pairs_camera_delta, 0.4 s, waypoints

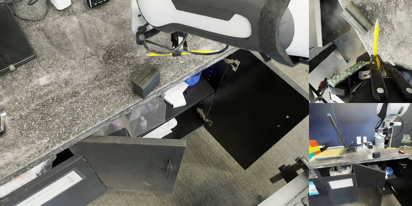R 55 -130 712, 1 49 87, -6 -87 49, 7. Camera 679, 0 -46 -89

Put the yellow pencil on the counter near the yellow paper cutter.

position x=-161 y=+53 z=-31 rotation rx=+11.3 ry=-14.2 rz=-16.1 grip=-7
